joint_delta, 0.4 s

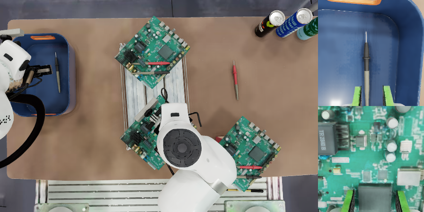R joints -12 4 56 -125 -4 127 -1, 396 -45 100, 1 0 -100, 73 -68 0, 51. L joints -1 4 -2 -127 -6 146 -4, 602 369 113, 27 -8 -96, 9 -99 11, 24. Camera 455 0 846, 4 -1 -100, -1 -100 1

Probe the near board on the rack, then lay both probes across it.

R486428489532572432457500 L500500500500500500500499
